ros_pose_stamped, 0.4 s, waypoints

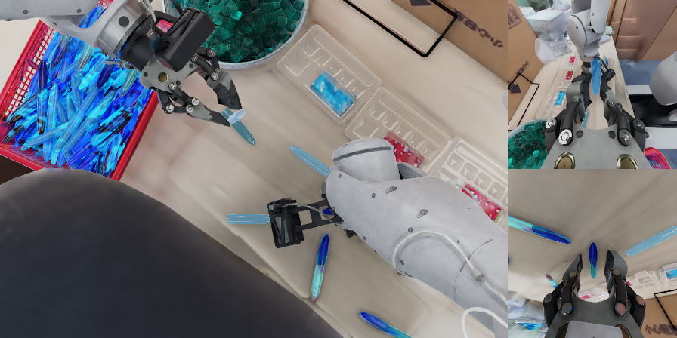R 362 -63 14, 0 -1 -100, 67 75 -1, 42. L 334 133 243, 0 -97 -25, -100 -1 1, 13. Camera 193 -13 972, 14 10 -98, 60 -80 0
right_pose: {position: {x: 0.3625, y: -0.0631, z: 0.0141}, orientation: {x: -0.357, y: -0.934, z: 0.003, w: 0.001}}
right_gripper: {position: 0.0419}
left_pose: {position: {x: 0.3341, y: 0.1329, z: 0.2426}, orientation: {x: 0.563, y: -0.557, z: 0.431, w: 0.433}}
left_gripper: {position: 0.0131}

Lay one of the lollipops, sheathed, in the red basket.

right_pose: {position: {x: 0.3632, y: -0.0622, z: 0.0104}, orientation: {x: -0.357, y: -0.934, z: 0.003, w: 0.002}}
right_gripper: {position: 0.0424}
left_pose: {position: {x: 0.3343, y: 0.1328, z: 0.2425}, orientation: {x: 0.563, y: -0.557, z: 0.431, w: 0.433}}
left_gripper: {position: 0.0000}
